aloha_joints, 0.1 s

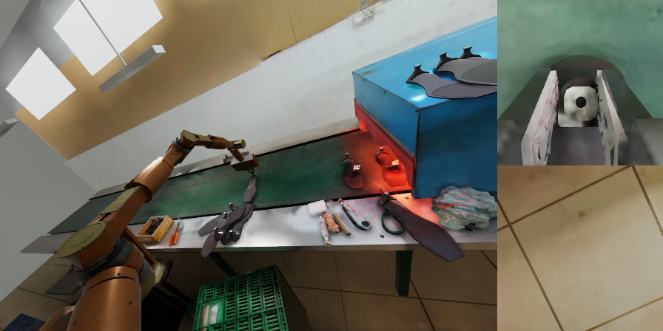R joints 116 -89 -69 -79 11 51 -7, 525 -414 -344, 35 2 -94, 1 -100 -1, 84. L joints 152 -33 -122 -37 -147 33 -7, 914 812 40, 33 17 -93, 45 -89 0, 13. Base. Head 45 40. Camera 327 24 617, 53 71 -47, 59 -70 -40
[2.657, -0.577, -2.137, -0.643, -2.570, 0.578, -0.114, 0.16, 2.030, -1.557, -1.213, -1.382, 0.189, 0.893, -0.121, 1.00, 0.000, 0.000, 0.000, 0.787, 0.696]

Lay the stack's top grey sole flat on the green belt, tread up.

[2.665, -0.579, -2.144, -0.637, -2.575, 0.572, -0.111, 0.42, 2.030, -1.557, -1.213, -1.382, 0.189, 0.893, -0.121, 1.00, 0.000, 0.000, 0.000, 0.786, 0.697]
